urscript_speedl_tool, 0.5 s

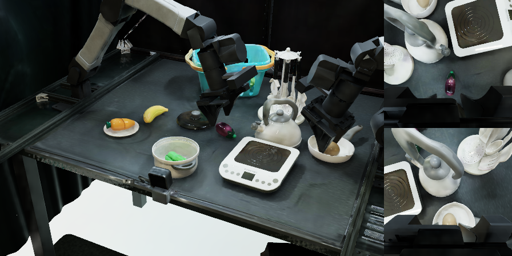R 342 618 997, -27 92 30, 73 -1 69, 53. L 71 608 1132, 34 93 -16, -65 10 -76, 62. Camera 656, 0 49 87, 100 1 0

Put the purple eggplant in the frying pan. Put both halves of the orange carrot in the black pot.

speedl(in_tool([0.077, -0.017, -0.073, 0.02, 0.01, -0.02]), a=5) # right
rq_move(71) # right
speedl(in_tool([-0.041, 0.052, -0.070, 0.07, -0.03, -0.27]), a=5) # left
rq_move(42) # left
